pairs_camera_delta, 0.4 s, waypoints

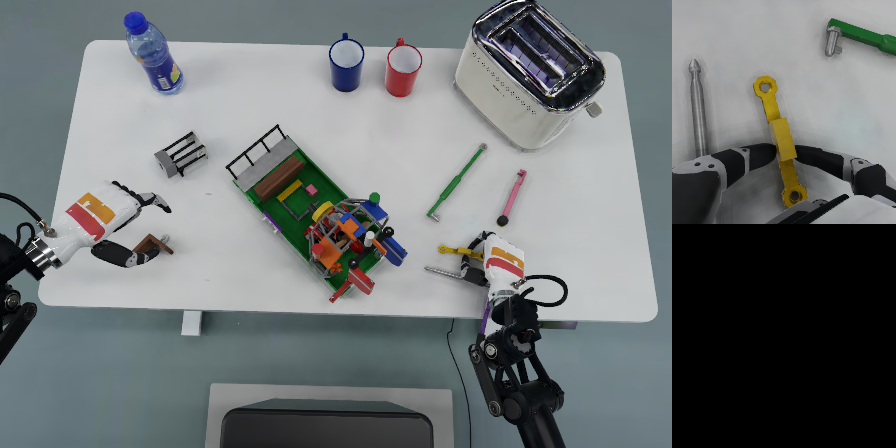R 261 57 1040, -39 -10 92, 44 -89 9, 11, tips -8 115 202, -9 150 204, -16 119 145, -37 123 145, -55 128 144. L -290 10 832, 55 28 79, 39 -92 5, 64, tips -16 103 186, -14 193 188, 1 134 131, 21 141 129, 39 150 128. Camera 1023, 0 -29 -96

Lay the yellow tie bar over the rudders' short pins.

R: position x=+0 y=-4 z=-13 rotation rx=+0.0 ry=+0.2 rz=+0.0 grip=-11 middle middle_x=+0 middle_y=+0 middle_z=+0 | L: position x=+0 y=+0 z=+0 rotation rx=+0.1 ry=+0.0 rz=+0.0 grip=+4 thumb thumb_x=+0 thumb_y=+0 thumb_z=+0 index index_x=+0 index_y=+0 index_z=+0
